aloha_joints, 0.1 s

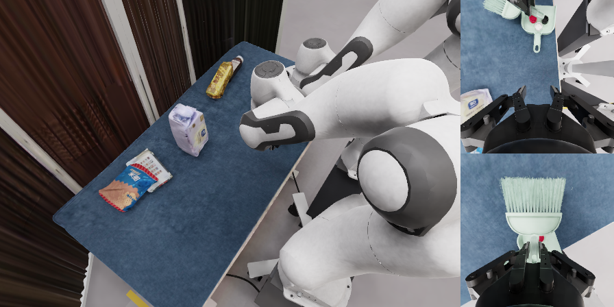R joints -16 -15 22 -173 15 158 -21, 303 -242 81, 0 0 -100, -52 -85 0, 20. L joints -20 -19 -19 -158 -19 141 27, 303 3 171, -2 -11 -99, -100 10 1, 55. Camera 75 522 936, 32 -45 -83, -81 -58 0
[-0.341, -0.331, -0.336, -2.752, -0.330, 2.469, 0.478, 0.64, -0.271, -0.264, 0.379, -3.024, 0.257, 2.766, -0.375, 0.23]

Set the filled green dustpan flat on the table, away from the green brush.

[-0.348, -0.289, -0.357, -2.736, -0.332, 2.503, 0.460, 0.65, -0.299, -0.281, 0.347, -3.037, 0.245, 2.762, -0.401, 0.00]
